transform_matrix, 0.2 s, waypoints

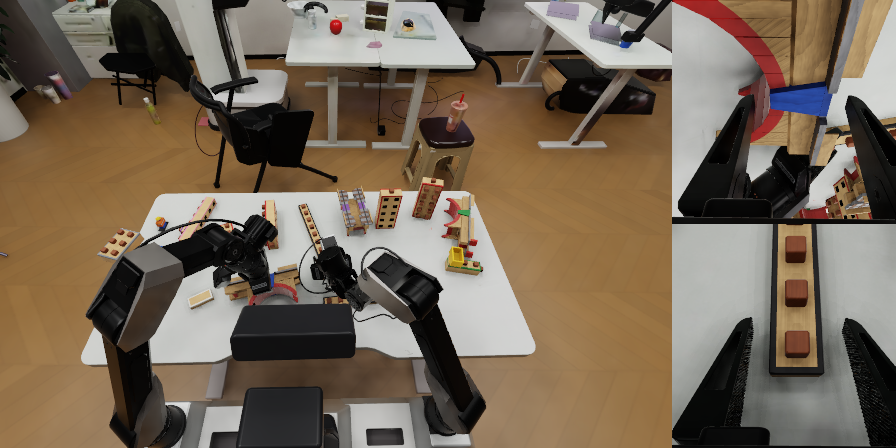R 414 -49 21, 82 27 -50, 31 -95 -1, 55. L 306 101 88, 18 -13 -97, 96 23 15, 55. Camera -86 -54 804, 62 -4 -78, -4 -100 1
right matrix: 0.482 0.307 0.821 0.414 0.145 -0.952 0.270 -0.049 0.864 -0.011 -0.503 0.021; gripper: 0.055
left matrix: -0.204 0.962 0.181 0.306 0.964 0.230 -0.133 0.101 -0.170 0.147 -0.975 0.088; gripper: 0.055

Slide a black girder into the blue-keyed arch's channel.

right matrix: 0.473 0.312 0.824 0.423 0.150 -0.950 0.274 -0.045 0.868 -0.006 -0.496 0.017; gripper: 0.053
left matrix: -0.206 0.962 0.177 0.308 0.964 0.231 -0.133 0.100 -0.169 0.144 -0.975 0.077
